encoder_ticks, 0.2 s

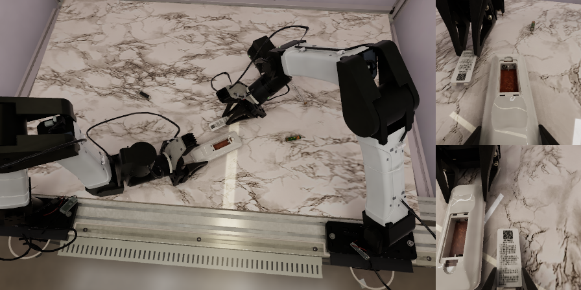R joints 34 131 91 -46 -52 -82, 286 -52 31, -40 68 -61, 88 48 -5, 23. L joints -69 119 27 69 -8 -4, 180 16 12, 48 -80 -37, -86 -51 0, 51. Camera -104 -57 716, 41 4 -91, 8 -100 0
2436,3540,3084,1525,1455,1119,23,1260,3403,2360,2836,1954,2006,51

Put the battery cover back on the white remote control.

2459,3454,3070,1448,1512,1115,16,1257,3397,2362,2826,1966,2006,10
